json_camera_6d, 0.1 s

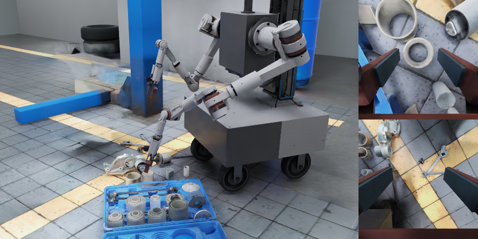R -174 -132 2172, -26 94 23, -32 -31 89, 78. L -164 256 1919, -28 88 39, 20 -34 92, 62. Camera 980, 0 -94 -34
{"right": {"position": [-0.174, -0.132, 2.172], "rotation": [-0.908, -0.162, -0.387, -0.325, -0.312, 0.893], "gripper": 0.078}, "left": {"position": [-0.164, 0.256, 1.919], "rotation": [-0.939, -0.336, 0.079, 0.199, -0.340, 0.919], "gripper": 0.062}}

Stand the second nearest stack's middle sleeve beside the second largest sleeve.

{"right": {"position": [-0.174, -0.132, 2.172], "rotation": [-0.908, -0.159, -0.388, -0.326, -0.312, 0.892], "gripper": 0.078}, "left": {"position": [-0.162, 0.284, 1.823], "rotation": [-0.963, -0.270, 0.018, 0.113, -0.340, 0.934], "gripper": 0.062}}
